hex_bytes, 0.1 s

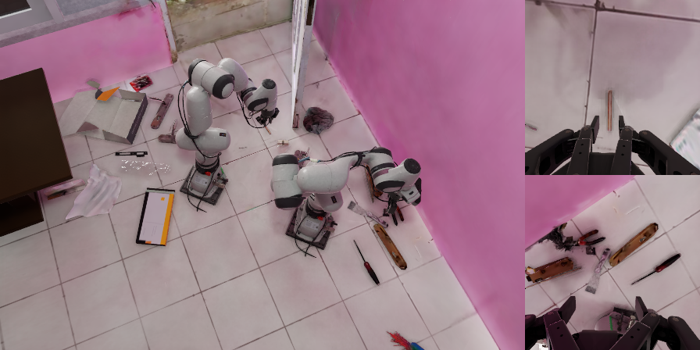R 580 1899 809, 0 100 -1, -19 -1 -98, 89. L 40 2152 1393, -1 100 1, 86 0 51, 33. Camera 2214, 1 90 45, 100 -1 0

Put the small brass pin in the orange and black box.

8008008008008008000008057FC82A8008008009EC
